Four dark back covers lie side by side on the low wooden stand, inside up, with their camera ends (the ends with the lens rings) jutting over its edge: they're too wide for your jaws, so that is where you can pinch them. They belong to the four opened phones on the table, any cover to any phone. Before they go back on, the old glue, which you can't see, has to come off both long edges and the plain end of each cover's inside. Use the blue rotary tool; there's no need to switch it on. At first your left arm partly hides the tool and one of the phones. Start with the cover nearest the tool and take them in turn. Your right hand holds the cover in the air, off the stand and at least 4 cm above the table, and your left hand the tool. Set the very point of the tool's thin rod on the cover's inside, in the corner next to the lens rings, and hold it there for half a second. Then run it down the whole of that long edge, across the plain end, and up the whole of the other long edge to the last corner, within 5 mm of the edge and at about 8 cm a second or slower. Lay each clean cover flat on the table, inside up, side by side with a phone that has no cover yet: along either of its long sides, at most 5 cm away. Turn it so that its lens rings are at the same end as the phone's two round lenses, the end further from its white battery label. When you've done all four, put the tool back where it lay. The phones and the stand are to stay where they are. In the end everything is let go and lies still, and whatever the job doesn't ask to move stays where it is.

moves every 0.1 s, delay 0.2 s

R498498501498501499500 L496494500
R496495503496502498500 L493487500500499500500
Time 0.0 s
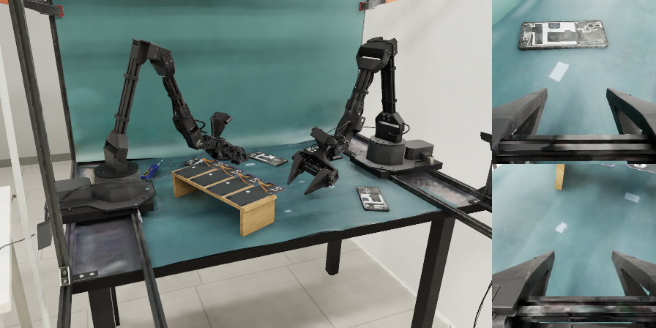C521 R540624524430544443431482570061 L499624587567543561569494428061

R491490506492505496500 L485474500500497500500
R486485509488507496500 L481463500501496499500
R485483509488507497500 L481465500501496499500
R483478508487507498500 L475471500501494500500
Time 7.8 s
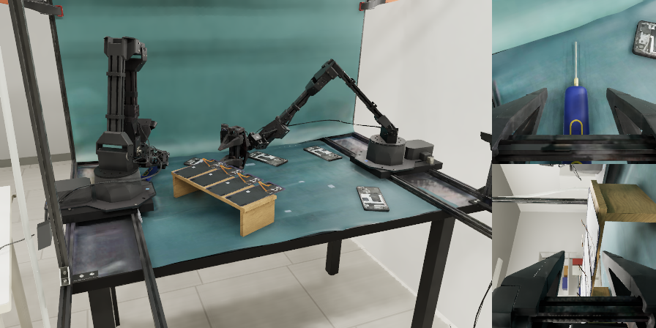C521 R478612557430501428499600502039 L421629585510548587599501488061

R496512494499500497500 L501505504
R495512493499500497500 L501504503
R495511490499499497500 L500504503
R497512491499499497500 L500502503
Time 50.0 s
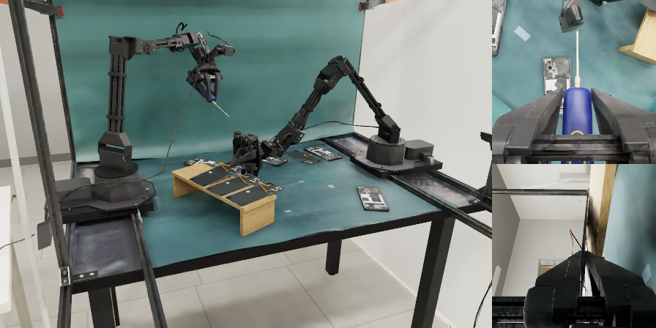C521 R488612538426501433500600502002 L473575593529591470454485412027

R500509499
R500507499
R501504499
R501502499
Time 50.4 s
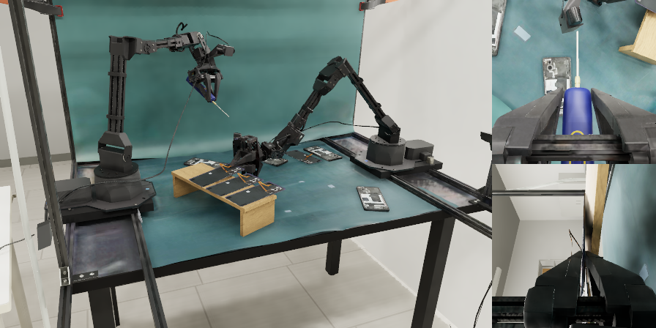C521 R488614538426502433501600502002 L473575593529591470454485412027

R501501499
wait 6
R502496500499499501499
R503491501498499502499
R504482504496502505499
R505474509495505506499
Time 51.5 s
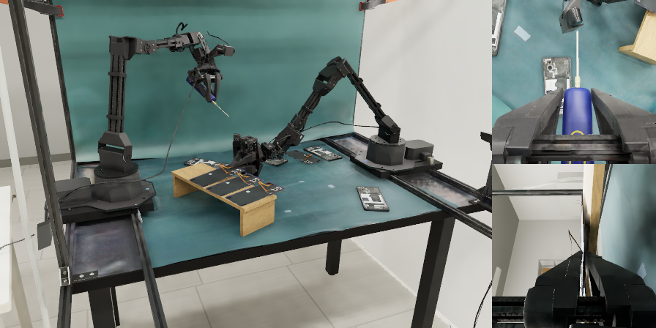C521 R489614537426502432501600501002 L473575593529591470454485412027

R507474513497512506499
R508474515498517505499
R509480516499521503499
R509484516499523502499
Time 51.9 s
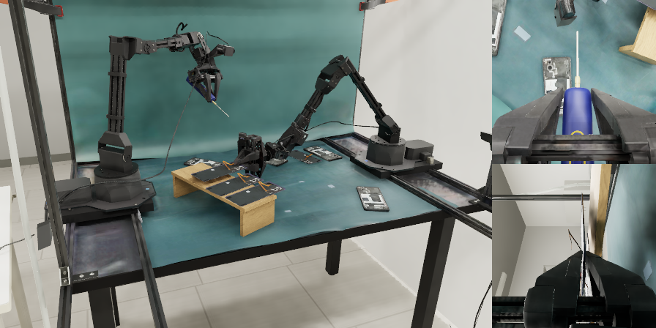C521 R492611540418498443498600499002 L473575593529591470454485412027

R509486517499524502499
R509488518499524502499
R509487519499524502499
R510488520499524501499
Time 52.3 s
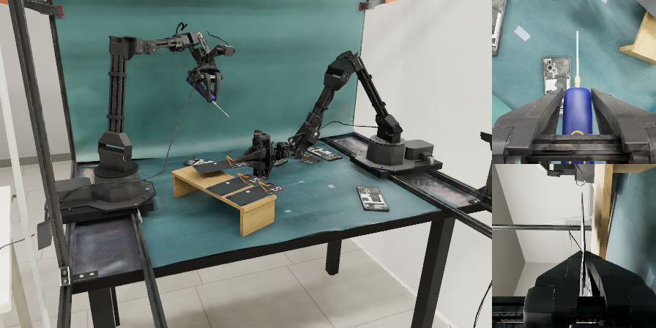C521 R495610543407498464498600500002 L473575593529591470454485412027

R510488520499524501499
R511490519500524501499
R511490520500524501499
R511490519499524501499
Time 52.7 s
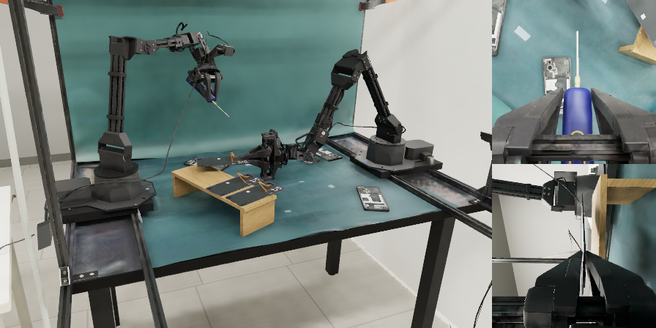C521 R498610548400499491499600501002 L473575593529591470454485412027

R511490519499524501499
R510488518499524502499
R510489517499524502499
R510492517499524501499
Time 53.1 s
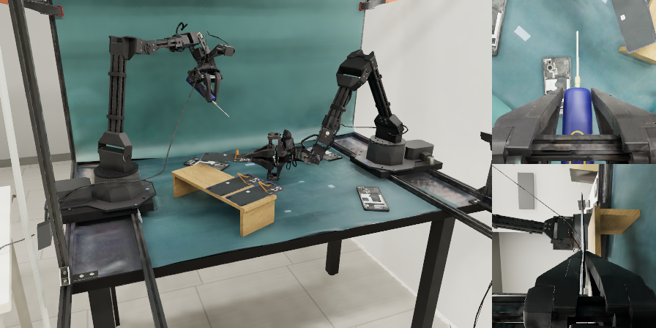C521 R503609554402500518500600502002 L473575593529591470454485412027

R510495518499524500499
R511498517500524500499
R511499517500524500499 L503509496499500500490
R511500517500524499499 L506518493498500500490
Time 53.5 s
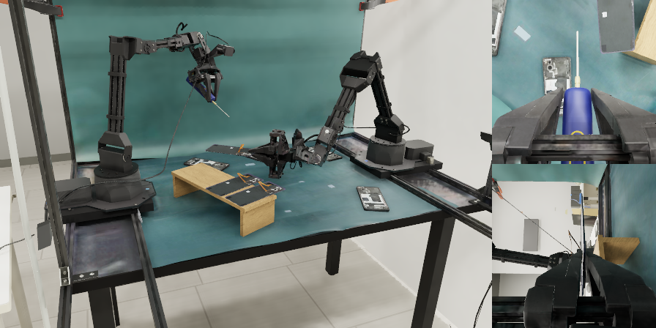C521 R507607559412500548500600501002 L473575593529591470454485412027

R511499516500522499499 L510529487497500501490
R510499514500520499499 L513534482497501501490
R508499512501516500499 L513530481497502501490
R508498512501517500499 L519522477500508501490
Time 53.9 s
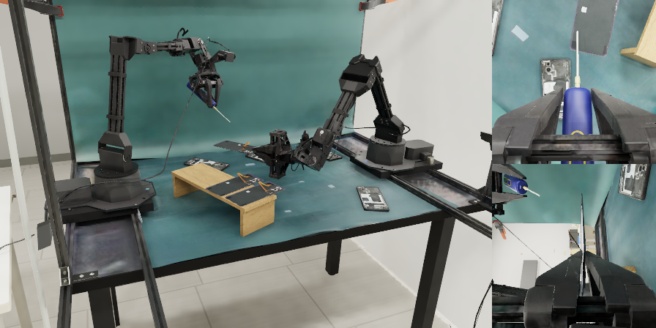C521 R511607563427501568501600500002 L476584590529590468456483412027

R509498512501518500499 L525516474503514500490
R506498509501513500499 L520511479503512500490
R504499507500509500499 L522508476503514500490
R502498507500507499499 L521506476504516500490
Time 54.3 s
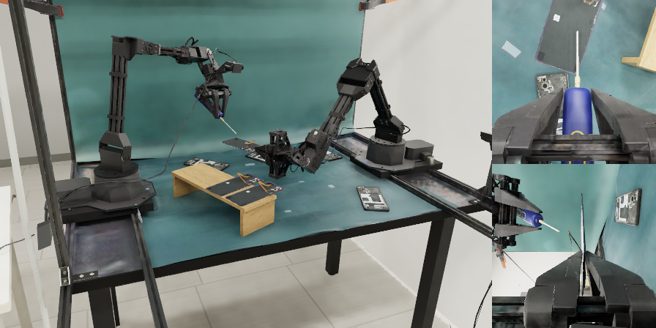C521 R513607566439501579501600500002 L483588584525591468446486417027

R501498506501506499499 L518505479504514500490
R500497506501504500499 L518505478503513501490
R499498505 L514505482503511501490
R499498504 L512505484503510501490
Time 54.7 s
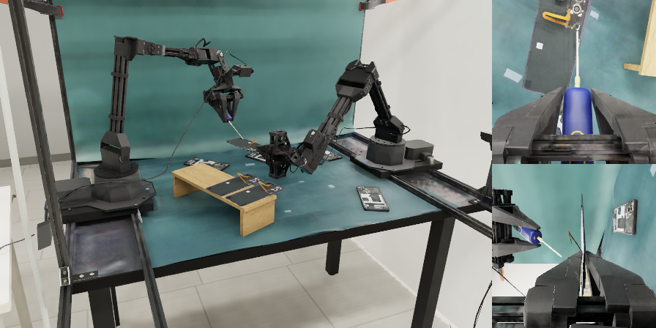C521 R514608566444502583501600499002 L489590577521593468433490427027

R499497503 L511504486503509500490
R498498504 L509504488502507500490
R498498503 L506504490502505501490
R498498503 L505504491502505501490
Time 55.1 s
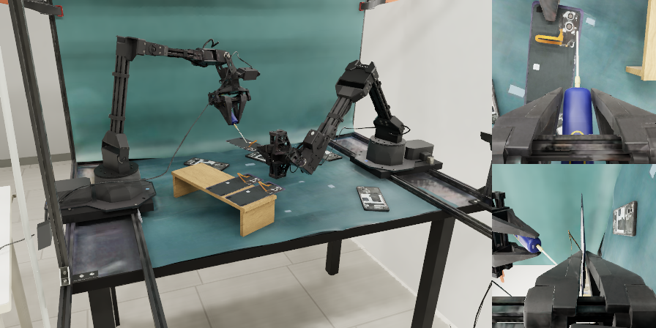C521 R515607566444502583501600499002 L493590573518594470426493433027

R499498504 L504504491502506501490
R499499502 L505504490502506501490
L505504490502505502490
L504504491502504502490
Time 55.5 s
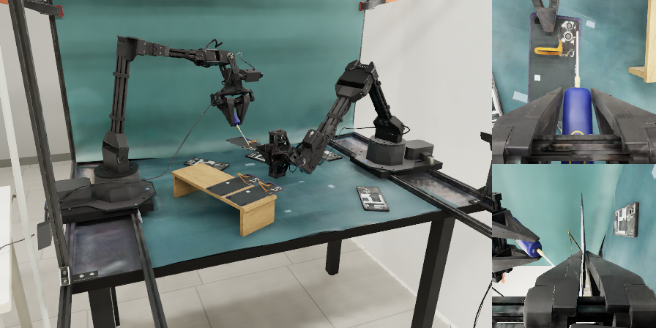C521 R514607567445501583501600500002 L495591571516594472423494436027

L501504494501503501490
L500503497
L499502497
L499502498
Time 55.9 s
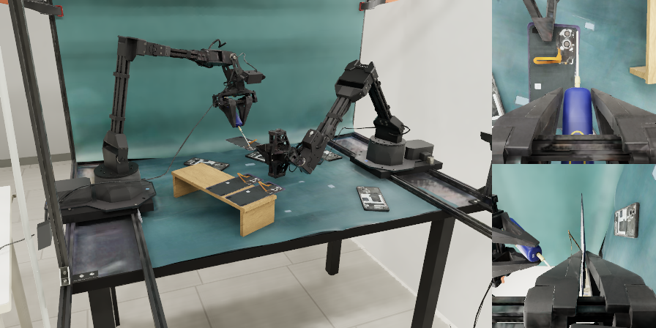C521 R514607567445501583501600500002 L496591570515595473421495438027

L499502498
L499502498
L500501498
hold
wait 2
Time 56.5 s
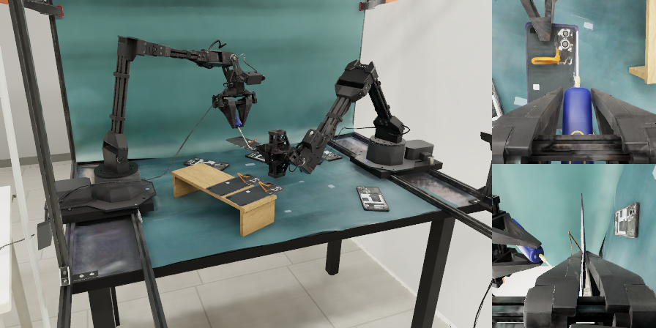C521 R514607567445501583501600500002 L496592569515595472421494439027

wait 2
L500501498501497503490
L501502495502494506490
L501502494503492507490
L502502493504492508490
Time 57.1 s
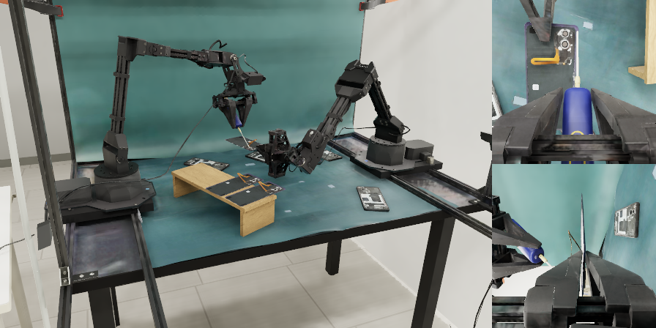C521 R514607567445501583501600500002 L496592569513596474423493436027

L501501496503495505490
L500500499501498502490
hold
hold
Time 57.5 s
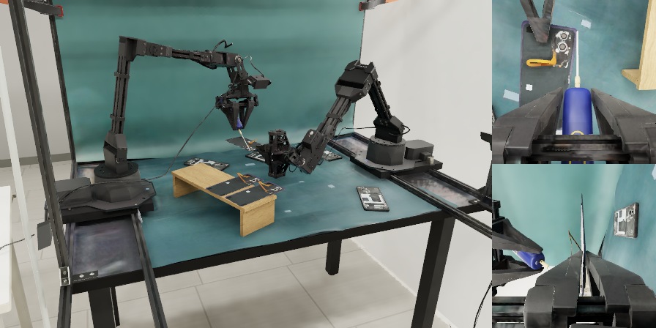C521 R514607567445501583502600500002 L496593567508597477428490432027

hold
L500500501500498501490
L500500501500497501490
hold
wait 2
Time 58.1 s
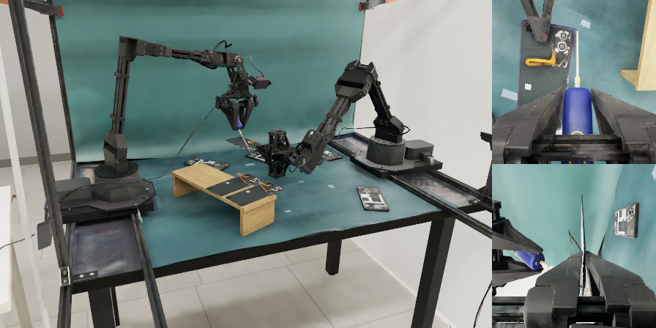C521 R514607567445501583502600500002 L496593567508597477429489430027

hold
L499500504
L497500507501498500490
L493500513501500499490
L490500517
L486500521502501499490
L485500522
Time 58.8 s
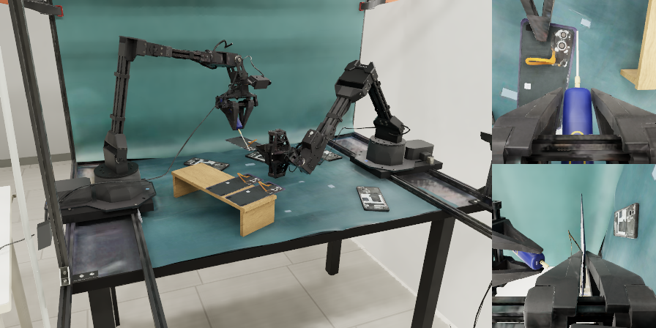C521 R514607567445501583501600500002 L494593569508597478429490431027

L486500521
L486500519
L486500519501498499490
L486500519501497499490
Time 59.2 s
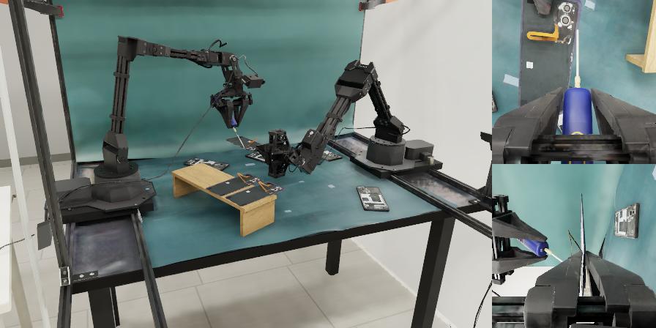C521 R514607567445501583501600500002 L490593575508597479428491431027

L486499518501496499490
L485499518501495500490
L485499518500494500490
L485499517500493500490
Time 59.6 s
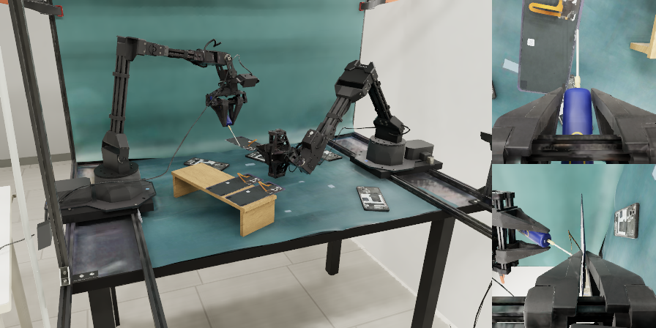C521 R514607567445501583501600500002 L485593581509598480432492427027

L484500517500492500490
L484500516500492500490
L484499516500491500490
L484499515500490501490
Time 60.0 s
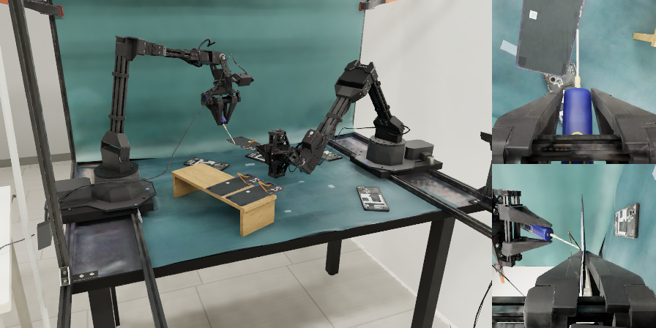C521 R514607567445501583501600500002 L481593586510598481438491422027

L484499515500489501490
L484499515500489501490
L489499510500492500490
L490499509500493500490
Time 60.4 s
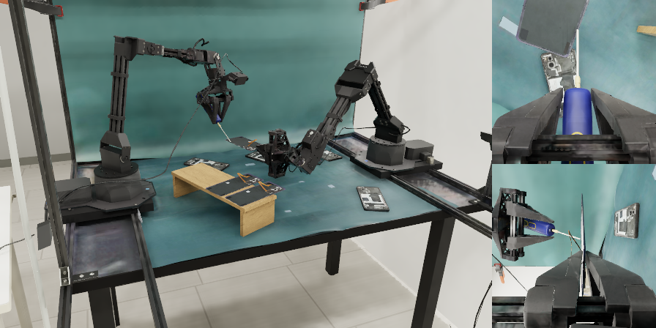C521 R514607567445501583501600500002 L476593590510598482447490416027

L490499509500493500490
L491499508500493500490
L491499508500493500490
L492499507500494500490
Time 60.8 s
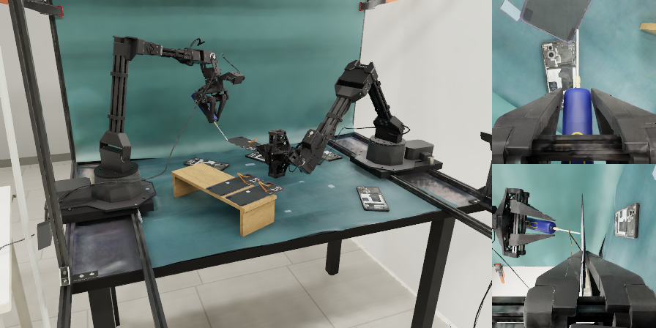C521 R514607567445501583501600500002 L473594593510598483454489412027

L494499506500495500490
L494499505500496500490
L494499505500496500490
L497499503
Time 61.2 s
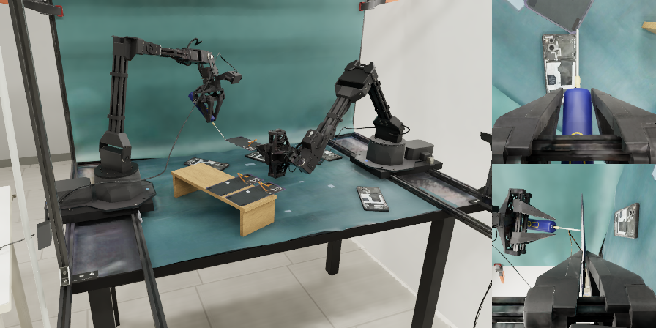C521 R514607567445501583501600500002 L472594594511598483458489410027

L500499500500499499490
hold
hold
hold
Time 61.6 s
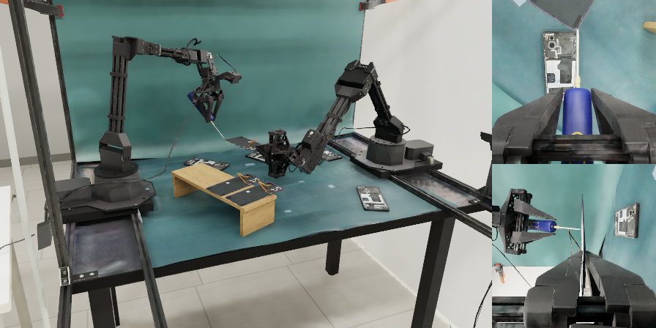C521 R514607567445501583501600500002 L471594594511598483460489409027

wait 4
L499499500501499501490
L499499500501498502490
hold
hold
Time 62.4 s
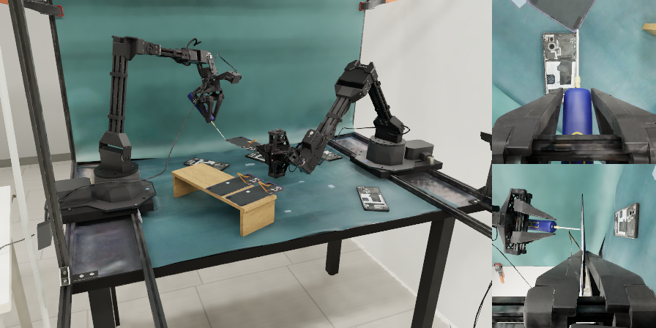C521 R514607567445501583501600500002 L471594594511598483461488409027

L503499500
L506499500502500499490
L509499501503500498490
L512499502504499498490
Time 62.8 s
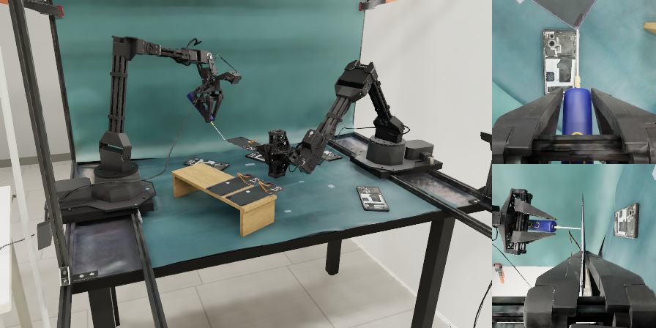C521 R514607567445501583501600500002 L472594595511598484462489408027

L514499503504498498490
L514499504505498497490
L514499506506498497490
L514499507507498497490
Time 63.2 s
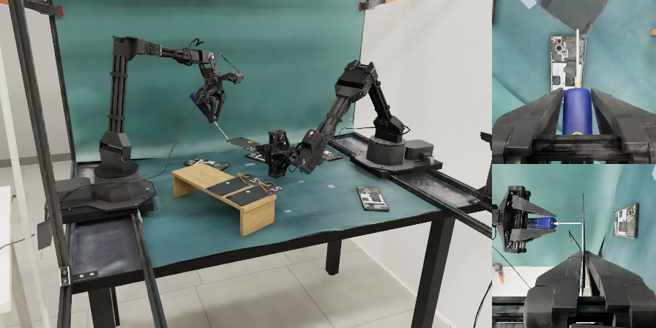C521 R514607567445501583501600500002 L475594596513598488463494407027

L514499506507499498490
L514499505507500498490
L510499503505500499490
L509499503504500499490
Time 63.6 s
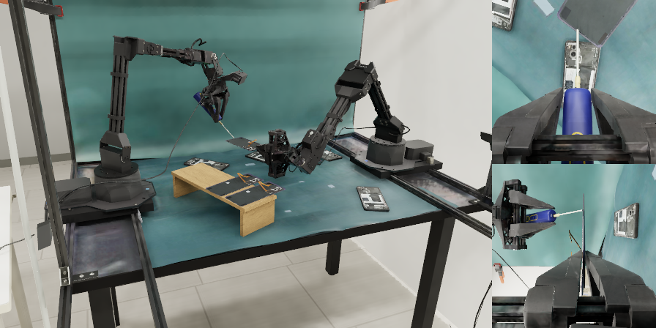C521 R514607567445501583501600500002 L479594598516599496465502406027

L508499503504500500490
L509498504505500499490
L507498503504500499490
L508498503505501500490
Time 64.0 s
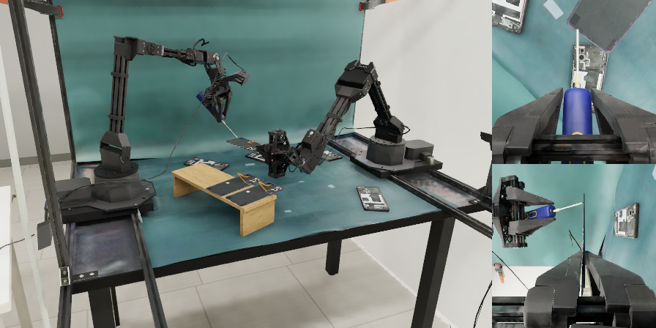C521 R514607567445501583501600500002 L482594599517599501465507407027

L508499503505501500490
L507499502504500500490
L504499501
L502499500
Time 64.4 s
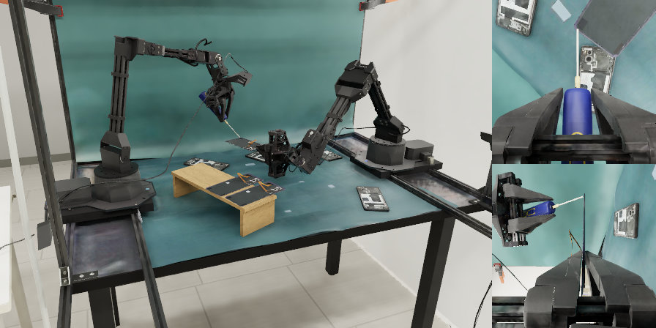C521 R514607567445501583501600500002 L484594600517598505464511407027

hold
hold
hold
hold
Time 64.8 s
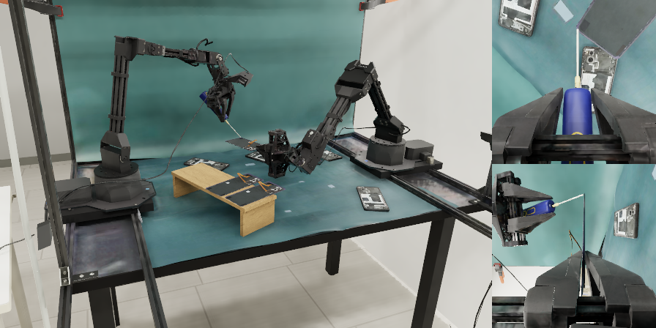C521 R514607567445501583501600500002 L484594600517598506465512407027

hold
hold
hold
hold
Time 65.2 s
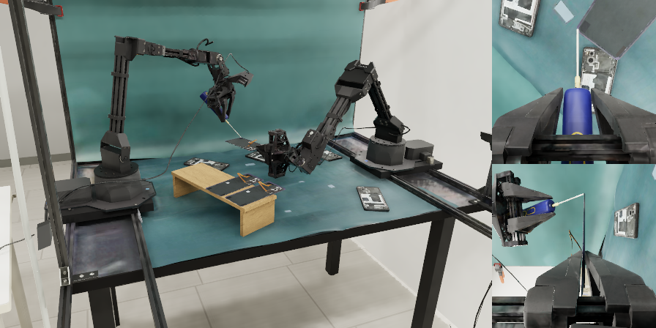C521 R514607567445501583501600500002 L484594600517598506465512407027

hold
L503499497501503501490
L506499495502505502490
L510499491501509501490
L512499489501512500490
L513498489500512499490
L513498489500511498490
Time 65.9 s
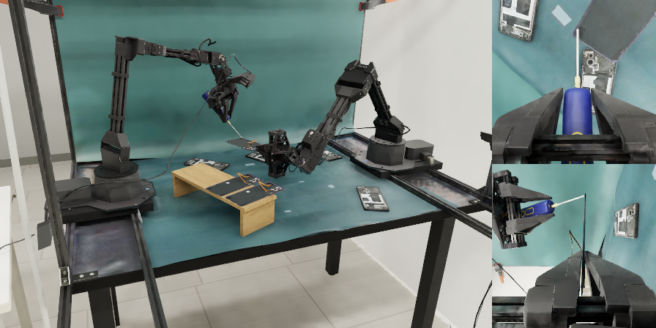C521 R514607567445501583501600500002 L487594598516599506457513411027

L513499488500511498490
L513498488500510499490
L513498487499509499490
L513499486499509499490
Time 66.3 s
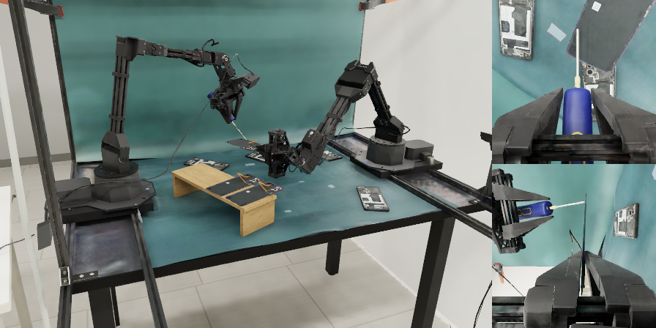C521 R514607567445501583501600500002 L491594594518598504446513417027

L513499487499508498490
L513499487499508498490
L513498487499507498490
L513498487499506498490
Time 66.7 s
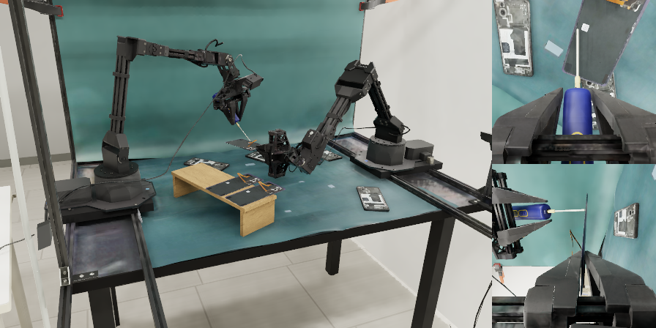C521 R514607567445501583501600500002 L495594589520598501438513423027

L513499486499506498490
L513499486499505498490
L513498486499504498490
L512499485499504499490
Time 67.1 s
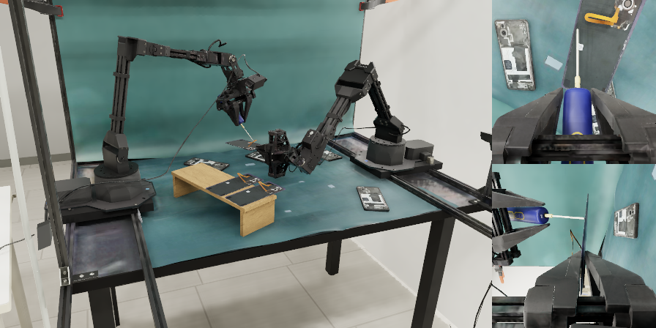C521 R514607567445501583501600500002 L499593585521598499434514426027

L512499485498503499490
L512499485498503499490
L509499488
L508499490
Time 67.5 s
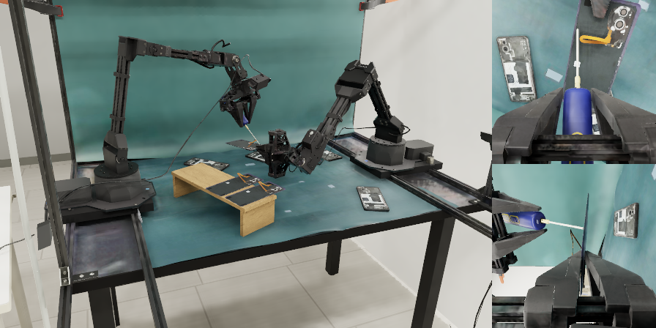C521 R514607567445501583501600500002 L503593579522597497431513428027

L507499491499500499490
L507500491
L507500491498500499490
L507500491
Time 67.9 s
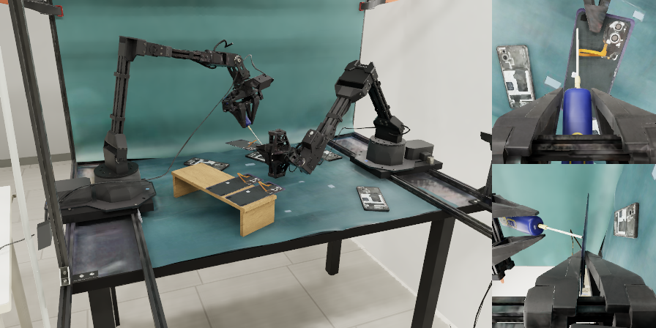C521 R514607567445501583501600500002 L504593577523597496432513428027

L505500492
L504500494
L504500495
L503500496
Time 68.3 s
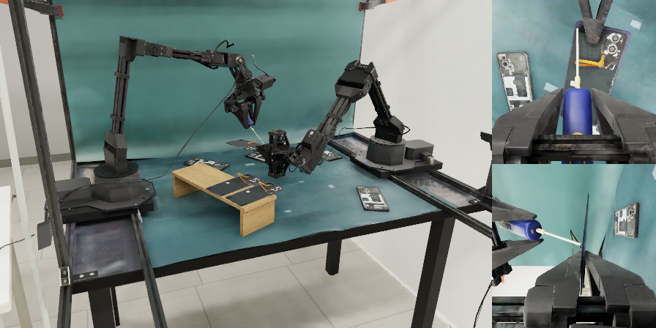C521 R514607567445501583501600500002 L506593575523597495432513428027

L502501497
L502501498
L501501499
L501501499
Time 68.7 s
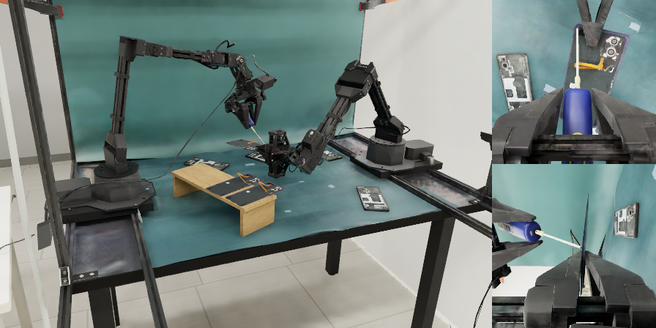C521 R514607567445501583501600500002 L506592574524597495432513428027

L501501499
L501501499
hold
L504489504500500498490
L507478510502500496490
R501500504499499499499 L498473520500497496490
R501500507497498498499 L486474528498493497490
R501500508497498498499 L479479532496492498490
R501500515495498496499 L472482533495490499490
